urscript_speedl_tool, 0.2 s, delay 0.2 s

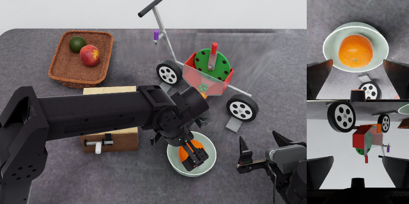R 272 603 377, -19 18 96, -98 0 -20, 88. L 92 653 379, 32 93 19, -50 0 87, 87. Camera 753, 1 78 63, 100 -1 0

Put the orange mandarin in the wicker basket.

speedl(in_tool([0.000, 0.000, 0.000, 0.00, 0.00, 0.00]), a=5) # right
rq_move(0) # right
speedl(in_tool([0.000, 0.001, 0.002, 0.00, 0.00, 0.00]), a=5) # left
rq_move(0) # left
